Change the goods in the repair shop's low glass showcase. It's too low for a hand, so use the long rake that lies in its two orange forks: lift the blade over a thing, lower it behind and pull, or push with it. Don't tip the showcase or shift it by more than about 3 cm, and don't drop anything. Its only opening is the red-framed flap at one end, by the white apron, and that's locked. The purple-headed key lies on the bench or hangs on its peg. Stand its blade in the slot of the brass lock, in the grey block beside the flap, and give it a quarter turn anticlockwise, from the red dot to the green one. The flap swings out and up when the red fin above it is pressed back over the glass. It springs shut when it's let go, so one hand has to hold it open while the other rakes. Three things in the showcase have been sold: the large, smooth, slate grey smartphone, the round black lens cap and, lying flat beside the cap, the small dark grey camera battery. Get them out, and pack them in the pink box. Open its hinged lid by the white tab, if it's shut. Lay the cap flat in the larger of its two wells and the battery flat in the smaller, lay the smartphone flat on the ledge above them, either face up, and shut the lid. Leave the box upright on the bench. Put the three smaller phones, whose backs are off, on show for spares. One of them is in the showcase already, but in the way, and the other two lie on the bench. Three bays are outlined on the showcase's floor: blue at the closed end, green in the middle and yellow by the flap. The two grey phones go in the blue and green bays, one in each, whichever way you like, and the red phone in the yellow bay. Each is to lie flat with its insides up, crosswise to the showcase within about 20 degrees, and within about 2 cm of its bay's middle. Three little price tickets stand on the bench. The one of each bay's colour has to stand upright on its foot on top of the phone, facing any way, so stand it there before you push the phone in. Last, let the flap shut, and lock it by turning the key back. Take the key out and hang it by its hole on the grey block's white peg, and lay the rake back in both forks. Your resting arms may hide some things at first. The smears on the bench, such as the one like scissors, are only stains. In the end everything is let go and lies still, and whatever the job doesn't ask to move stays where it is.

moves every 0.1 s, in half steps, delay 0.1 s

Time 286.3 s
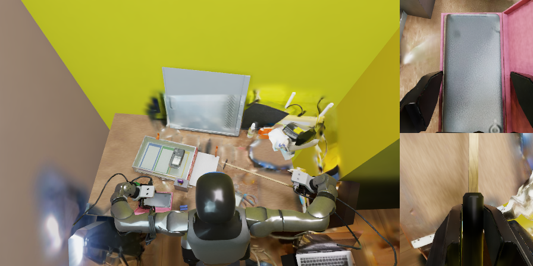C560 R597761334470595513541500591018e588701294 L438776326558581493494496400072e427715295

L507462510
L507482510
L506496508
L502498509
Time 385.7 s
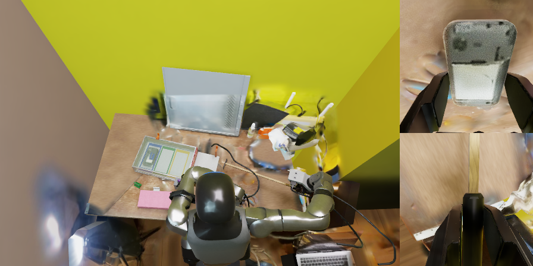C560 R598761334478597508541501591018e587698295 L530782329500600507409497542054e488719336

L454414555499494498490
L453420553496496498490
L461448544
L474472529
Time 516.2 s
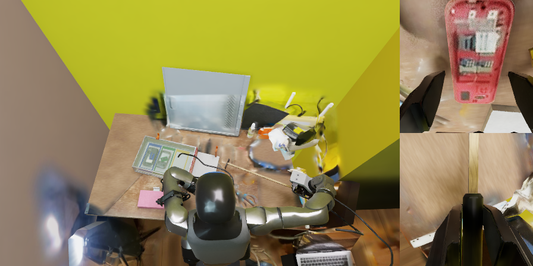C560 R599764334475596511544501590018e587698298 L507786327499600506401499513067e467724337

hold
hold
hold
hold
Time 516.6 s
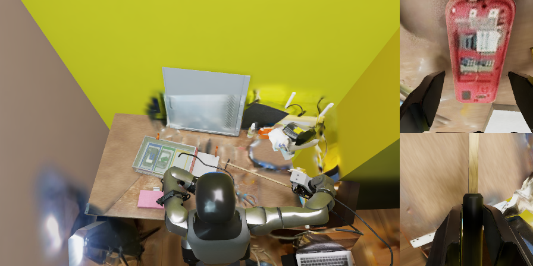C560 R599764334475596511544501590018e587698298 L508786328500600506401499514067e467724337

L499500498500500500460
L500500500500500500460
L500500500500500500460
L499500498500500500460
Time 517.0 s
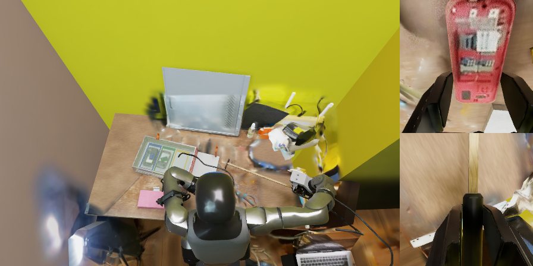C560 R599764334475596511544501590018e587698298 L508786328499600506401499514047e467724337

L499500498500500500460
L499500498500500500460
hold
hold
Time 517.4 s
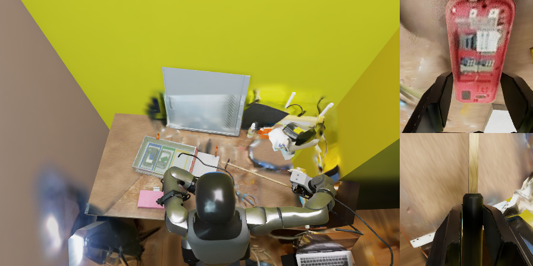C560 R599764334475596511544501590018e587698298 L507786327499600506401499514047e467724337

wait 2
L498480501
L498460504
L494440542500504500490
L488438574499508498490
L490456570499508498490
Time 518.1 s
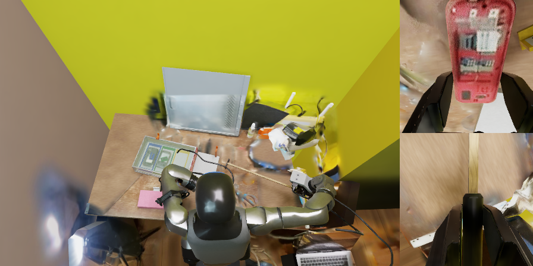C560 R599764334475596511544501590018e587698298 L506779332499600507401498514047e465719338

L498478544496508498490
L501490532496506498490
L498492537
L496492538500502497490
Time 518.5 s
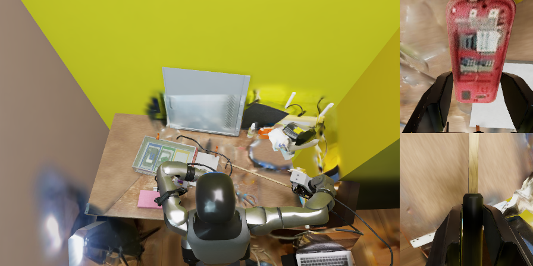C560 R599764334475596511544501590018e587698298 L504775341499600506402498518047e462713338

L496490538
L496490538502504499490
L498490531
L498494531
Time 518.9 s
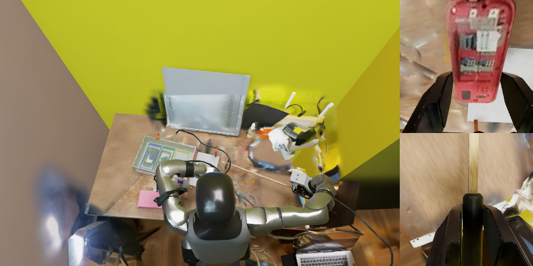C560 R599764334475596511544501590018e587698298 L503774346499600506402498521047e461712338

L500496533e502504499
L497496540502502499490e503506500
L499496541
L497496542
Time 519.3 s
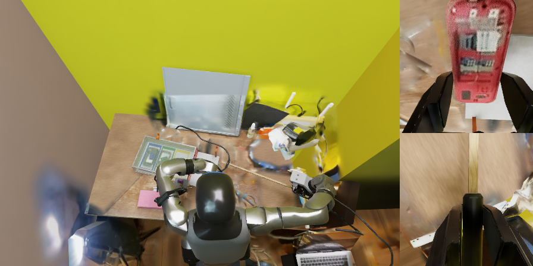C560 R599764334475596511544501590018e587698298 L503774350499600504402498522047e462712338

L496496541502502499490
L496496541
L496496535502504499490
L497498532
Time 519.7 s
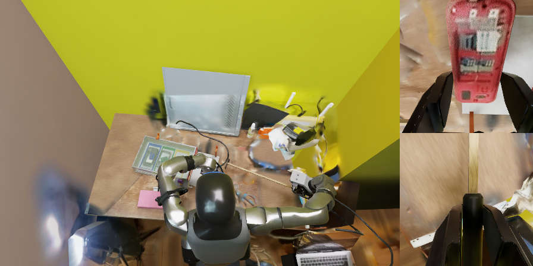C560 R599764334475596511544501590018e587698298 L502775356500600504403499524047e464712339

L494498532
L496498531
L494498529504500499490
L496498528
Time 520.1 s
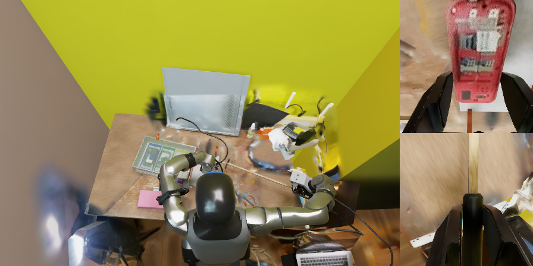C560 R599764334475596511544501590018e587698298 L501776360500600504403499525047e465713339

L495498526
L495498524503502500490
L494498522
L496496521
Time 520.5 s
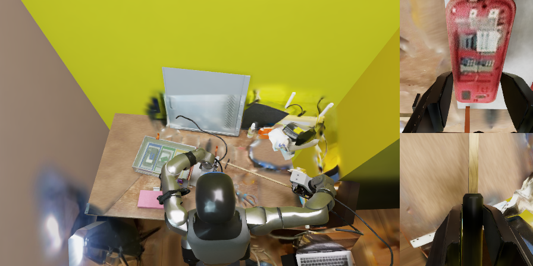C560 R599764334475596511544501590018e587698298 L501776362500600505404499526047e467713339

L497496520
L497496520
L496496521
L494496519
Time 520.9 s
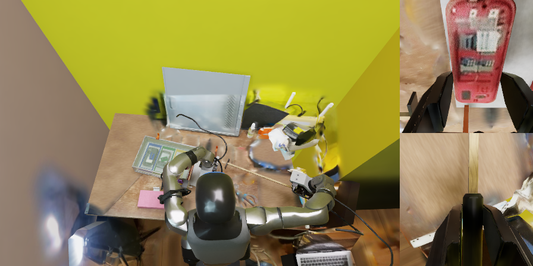C560 R599764334475596511544501590018e587698298 L501777364500600505404499527047e468713339

L494496519
L496496518
L496496518503500500490
L494496519
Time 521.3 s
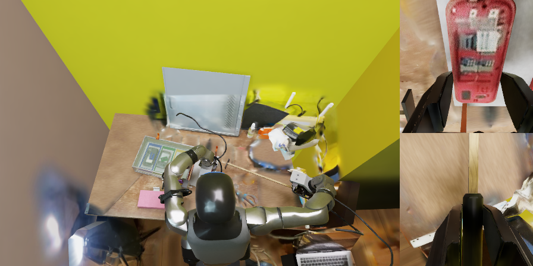C560 R599764334475596511544501590018e587698298 L500777366500600505404499527047e470714340

L494496519
L494496519
L494496515
L494494512
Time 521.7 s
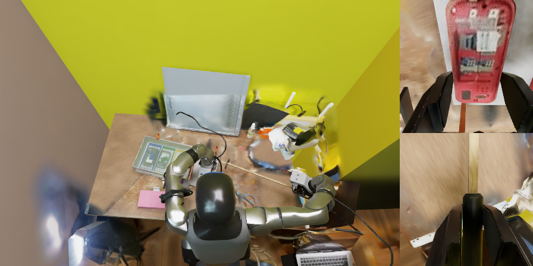C560 R599764334475596511544501590018e587698298 L500778368501600505404499528047e471714340

L494494509
L496494508
L497494510
L497494510
L496494508
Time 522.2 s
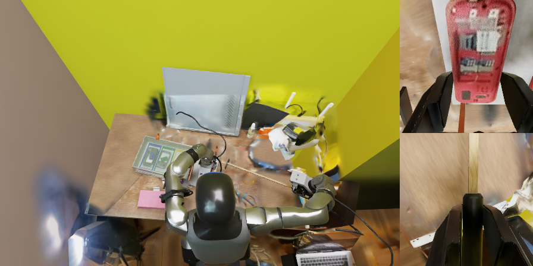C560 R599764334475596511544501590018e587698298 L500778368500600505404499528047e472714340

L496494508
L496494508
L497494510
L497494510
L496494508
L496494508
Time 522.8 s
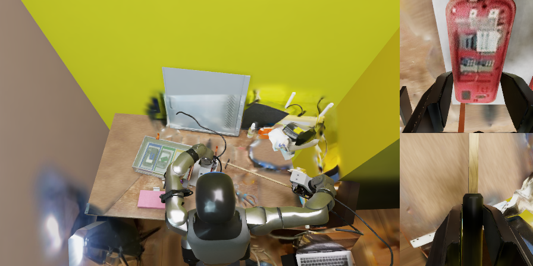C560 R599764334475596511544501590018e587698298 L500778368500600505404499528047e472714340

L496494508
L497494510
L497494510
L497494510
L496494508
L496494508
L496494508
L496494508
L497494510
L497494510
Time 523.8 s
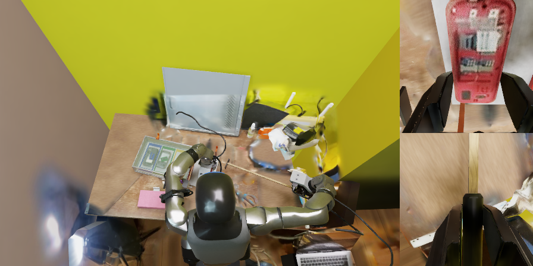C560 R599764334475596511544501590018e587698298 L500778368500600505404499528047e472714340

L496494508
L496494508
L496494508
L497494510
L497494510
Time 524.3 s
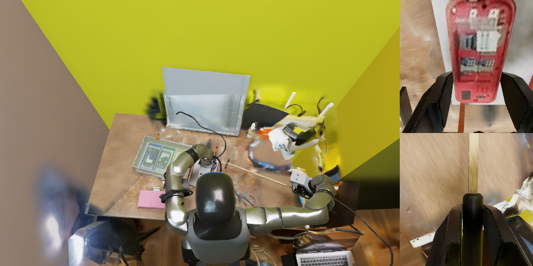C560 R599764334475596511544501590018e587698298 L500778368500600505404499528047e472714340

L497498510
L494500509
L494504509
L494504509
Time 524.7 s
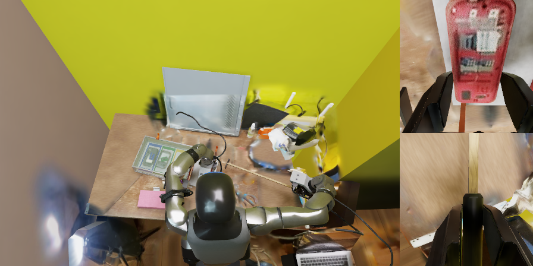C560 R599764334475596511544501590018e587698298 L500778368501600505404500528047e472714340

L493504510
L494504509
L494504509
L496504511
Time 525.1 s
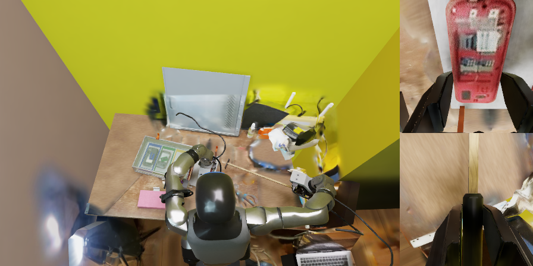C560 R599764334475596511544501590018e587698298 L500780368501600505404500528047e472715339

L496504511
L496506511
L494506509
L494504509
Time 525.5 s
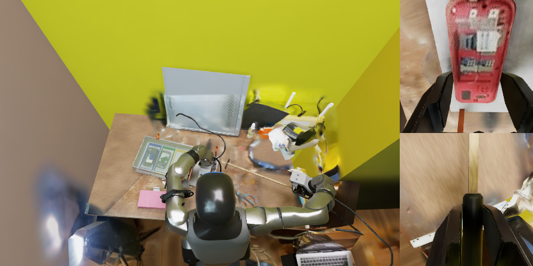C560 R599764334475596511544501590018e587698298 L500782368501600505404500528047e473716339

L494502509
L494502509
L494504509
L496504508
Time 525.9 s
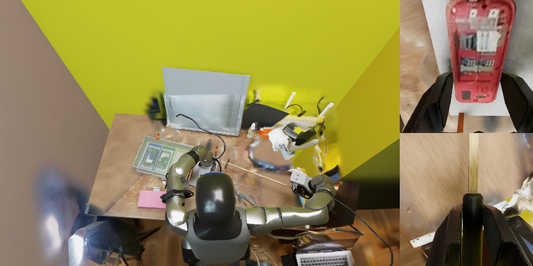C560 R599764334475596511544501590018e587698298 L500783368501600505404500528047e473717339

L496502508
L500500500500500500490
hold
hold
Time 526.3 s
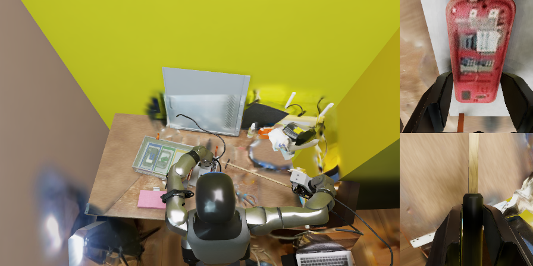C560 R599764334475596511544501590018e587698298 L500783368501600505404499528047e473717339

hold
hold
L498500504500498500514
L498500501500500500514
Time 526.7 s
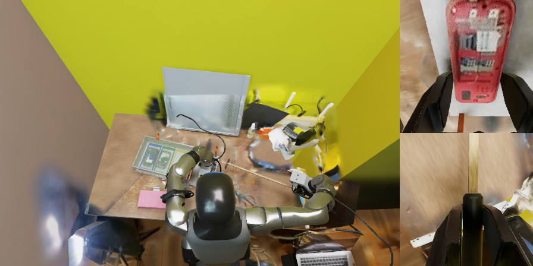C560 R599764334475596511544501590018e587698298 L500783368501600505404499528048e473717339

L498498501500500500512
L492498503
L494498505
L495498504
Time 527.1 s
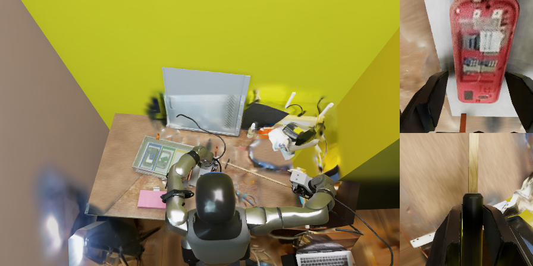C560 R599764334475596511544501590018e587698298 L500783368502600505404501529060e474717339

L494484505
L494468505
L500456503
L504452502
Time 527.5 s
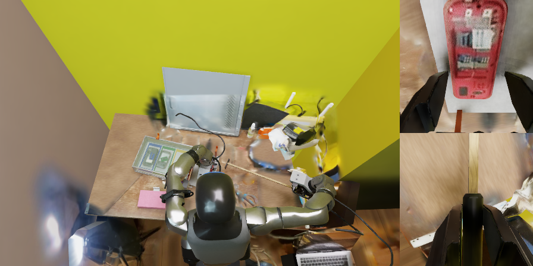C560 R599764334475596511544501590018e587698298 L499781368500600505404499528060e473716339

L506468501
L506482501
L504492502
L502492503
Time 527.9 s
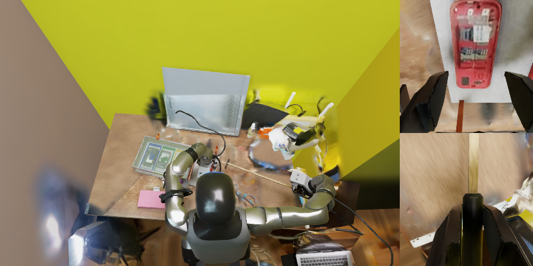C560 R599764334475596511544501590018e587698298 L499777368500600504404499528060e471713340

L504492505
L502492506
L502492506
L504492505
L502492506
L502492506
L502492506
L502492506
L502492506
L501494504
L501494504
L501494504
L502494503
L502494503
L502494503
